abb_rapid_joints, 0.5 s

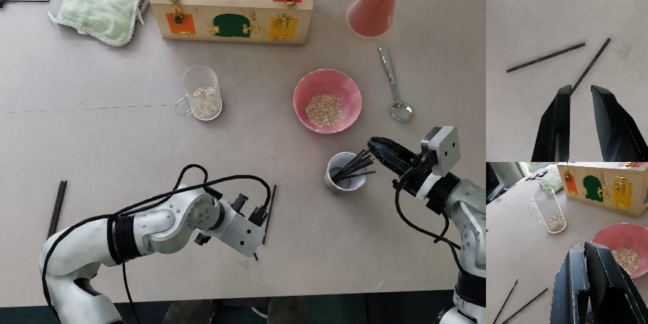R joints -35 -67 -6 5 63 49 46, 347 -190 213, 62 74 -28, 67 -68 -30, 2. L joints -77 53 -64 -27 -19 43 -64, 222 17 88, -9 -43 -90, -86 48 -14, 16. Camera 158 2 860, 23 2 -97, 4 -100 -1
T_ROB_R: MoveAbsJ [-34.9,-66.6,-5.6,5.1,63.1,49.0,45.5], vmax, fine, tool0;
T_ROB_R: g_MoveTo 2.0;
T_ROB_L: MoveAbsJ [-76.9,52.5,-63.8,-26.9,-19.3,42.6,-64.3], vmax, fine, tool0;
T_ROB_L: g_MoveTo 16.2;

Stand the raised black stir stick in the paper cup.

T_ROB_R: MoveAbsJ [-35.0,-67.0,-5.9,5.3,62.9,49.3,44.8], vmax, fine, tool0;
T_ROB_R: g_MoveTo 0.0;
T_ROB_L: MoveAbsJ [-87.4,39.5,-79.9,-19.8,-6.5,36.7,-72.2], vmax, fine, tool0;
T_ROB_L: g_MoveTo 17.2;
